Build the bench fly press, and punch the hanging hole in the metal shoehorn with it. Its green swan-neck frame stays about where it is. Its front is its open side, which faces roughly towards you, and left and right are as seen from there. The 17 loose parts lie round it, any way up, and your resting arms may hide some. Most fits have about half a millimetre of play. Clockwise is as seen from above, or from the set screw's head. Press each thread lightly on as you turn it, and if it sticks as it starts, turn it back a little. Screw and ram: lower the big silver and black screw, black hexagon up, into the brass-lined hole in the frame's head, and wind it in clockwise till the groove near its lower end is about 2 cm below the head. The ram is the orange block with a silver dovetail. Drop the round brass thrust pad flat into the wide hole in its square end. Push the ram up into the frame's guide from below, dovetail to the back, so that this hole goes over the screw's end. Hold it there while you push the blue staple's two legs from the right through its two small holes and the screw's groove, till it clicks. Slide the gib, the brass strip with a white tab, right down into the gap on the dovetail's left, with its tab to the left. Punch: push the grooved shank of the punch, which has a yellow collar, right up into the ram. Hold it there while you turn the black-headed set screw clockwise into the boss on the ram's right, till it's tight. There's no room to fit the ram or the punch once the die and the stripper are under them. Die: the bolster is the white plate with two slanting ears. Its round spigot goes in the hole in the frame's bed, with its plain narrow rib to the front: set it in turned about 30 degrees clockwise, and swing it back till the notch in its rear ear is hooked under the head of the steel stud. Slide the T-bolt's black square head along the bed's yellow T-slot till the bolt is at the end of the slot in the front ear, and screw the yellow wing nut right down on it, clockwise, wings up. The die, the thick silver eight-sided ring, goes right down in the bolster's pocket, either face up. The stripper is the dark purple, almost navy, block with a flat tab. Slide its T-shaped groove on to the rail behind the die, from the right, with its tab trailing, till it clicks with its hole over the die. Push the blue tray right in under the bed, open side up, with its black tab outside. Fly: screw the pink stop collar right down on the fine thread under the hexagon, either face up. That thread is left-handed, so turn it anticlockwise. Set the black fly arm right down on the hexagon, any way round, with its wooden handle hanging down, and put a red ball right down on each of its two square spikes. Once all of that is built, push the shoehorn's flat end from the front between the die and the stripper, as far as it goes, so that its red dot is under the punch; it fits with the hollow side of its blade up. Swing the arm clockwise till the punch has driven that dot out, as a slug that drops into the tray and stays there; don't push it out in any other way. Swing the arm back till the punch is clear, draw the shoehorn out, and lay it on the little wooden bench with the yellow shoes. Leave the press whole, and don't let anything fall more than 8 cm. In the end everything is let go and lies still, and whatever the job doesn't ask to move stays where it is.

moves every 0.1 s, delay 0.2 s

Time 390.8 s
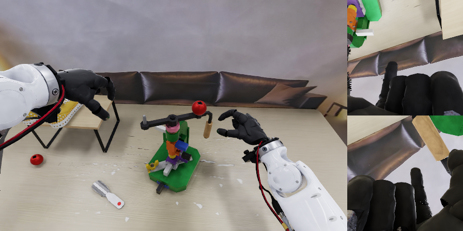C544 R538617363404517524475499403041e582608239 L448581347548588502495501600059e370548253

L477509496500495500500
L472511497500494499500
L465515497499493500500
L477510498499495500500
